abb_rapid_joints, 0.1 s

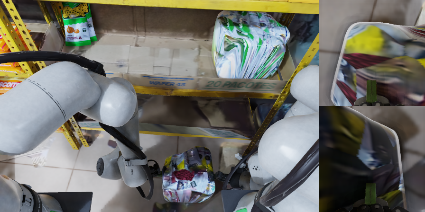R joints -37 97 4 -103 108 137 -136, 258 -296 120, 39 59 -71, -10 -74 -67, 1. L joints -32 96 -5 -92 -143 133 98, 273 -41 117, 16 -69 -71, 25 -66 70, 0. Camera -113 -15 1230, 58 -2 -82, -2 -100 1
T_ROB_R: MoveAbsJ [-37.0,96.6,4.0,-103.4,107.9,136.5,-136.1], vmax, fine, tool0;
T_ROB_R: g_MoveTo 0.6;
T_ROB_L: MoveAbsJ [-32.1,96.0,-5.2,-91.6,-143.4,132.7,98.5], vmax, fine, tool0;
T_ROB_L: g_MoveTo 0.0;

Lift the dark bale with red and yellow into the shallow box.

T_ROB_R: MoveAbsJ [-37.2,96.9,3.9,-103.1,108.0,135.8,-137.4], vmax, fine, tool0;
T_ROB_R: g_MoveTo 0.4;
T_ROB_L: MoveAbsJ [-32.8,96.7,-4.8,-90.6,-142.7,131.8,97.3], vmax, fine, tool0;
T_ROB_L: g_MoveTo 0.4;
